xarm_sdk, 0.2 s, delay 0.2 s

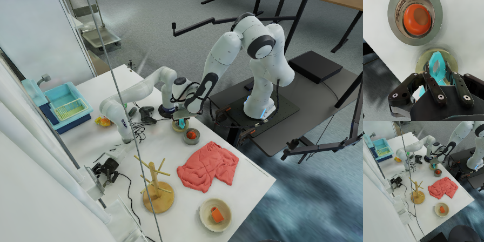R 462 -192 53, -2 1 -100, 93 -37 -2, 40. Camera 912 525 1049, -35 -55 -76, -85 53 0
arm.set_servo_cartesian([462.0, -191.8, 52.7, -178.8, 0.1, 68.4])
arm.set_gripper_position(384)

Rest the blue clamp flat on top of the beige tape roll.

arm.set_servo_cartesian([473.6, -197.2, 47.5, -179.9, -0.1, 69.1])
arm.set_gripper_position(0)
